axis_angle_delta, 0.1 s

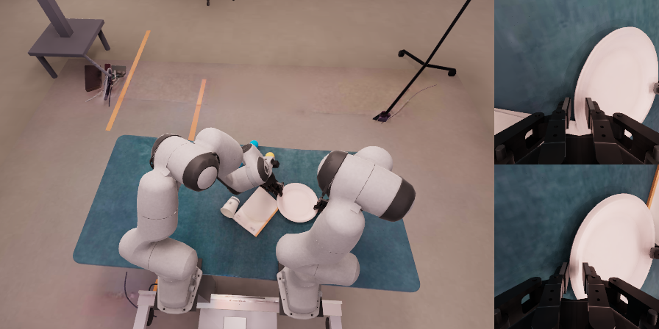R 300 -359 33, 18 50 -85, 30 79 53, 18. L 375 -168 31, -19 -49 -85, -29 -80 53, 19. Camera -198 -39 1205, 53 2 -85, 4 -100 0

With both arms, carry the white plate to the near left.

right position: 0.0 -0.1 -0.1; rotation: -0.76 -0.59 -0.27 0.1; gripper: 0.0
left position: 0.1 -0.1 -0.1; rotation: 0.23 -0.93 -0.29 0.2; gripper: 0.0
